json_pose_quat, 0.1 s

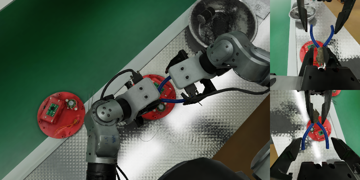R 220 -205 91, 21 48 -85, 95 -29 8, 82. L 240 -151 77, -17 -81 -56, -97 24 -6, 23. Camera 126 24 729, 23 -22 -95, -68 -73 0
{"right": {"position": [0.220, -0.205, 0.091], "rotation": [0.130, -0.767, -0.581, -0.239], "gripper": 0.082}, "left": {"position": [0.240, -0.151, 0.077], "rotation": [0.352, 0.531, -0.706, 0.310], "gripper": 0.023}}

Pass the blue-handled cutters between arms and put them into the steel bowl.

{"right": {"position": [0.221, -0.206, 0.092], "rotation": [0.127, -0.766, -0.582, -0.241]}, "left": {"position": [0.237, -0.156, 0.082], "rotation": [0.353, 0.528, -0.708, 0.309], "gripper": 0.000}}
